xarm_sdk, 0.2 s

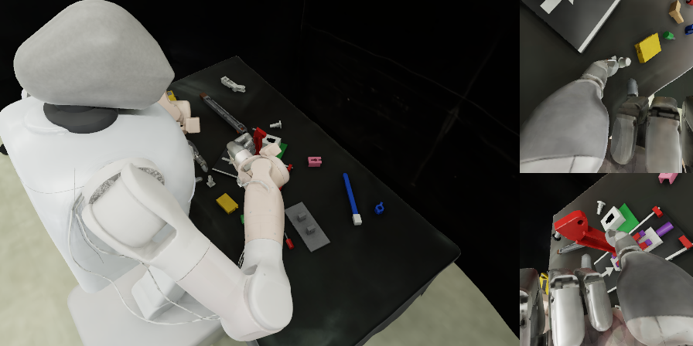R 401 -12 159, 83 49 -27, 50 -86 -2, 40, tips -49 -72 200, -45 -121 199, -22 -78 97, -3 -80 91, 16 -85 80. L 250 76 47, 43 -74 -52, -86 -51 2, 27, tips -43 79 195, -42 115 196, -25 78 97, -3 80 93, 15 86 83. Camera -18 -594 950, 36 49 -79, 80 -61 -1
right.set_servo_cartesian([400.7, -12.1, 159.0, -175.3, -74.3, 25.7])
right.set_gripper_position(361)
right.move_thumb(-49.4, -72.1, 200.4)
right.move_index(-45.1, -120.7, 199.4)
right.move_middle(-21.8, -78.3, 97.3)
right.move_ring(-2.6, -79.6, 90.7)
right.move_little(15.7, -85.5, 80.2)
left.set_servo_cartesian([249.8, 75.8, 46.9, 177.4, -59.0, -56.8])
left.set_gripper_position(232)
left.move_thumb(-43.2, 79.1, 195.0)
left.move_index(-42.4, 115.4, 195.8)
left.move_middle(-24.6, 78.4, 97.4)
left.move_ring(-2.9, 80.1, 93.4)
left.move_little(15.0, 85.5, 82.9)

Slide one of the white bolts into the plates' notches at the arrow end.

right.set_servo_cartesian([400.6, -12.1, 159.1, -175.0, -74.4, 25.4])
right.set_gripper_position(383)
right.move_thumb(-49.3, -72.2, 200.4)
right.move_index(-45.1, -120.5, 199.3)
left.set_servo_cartesian([255.5, 66.7, 41.1, 177.7, -59.4, -57.5])
left.set_gripper_position(221)
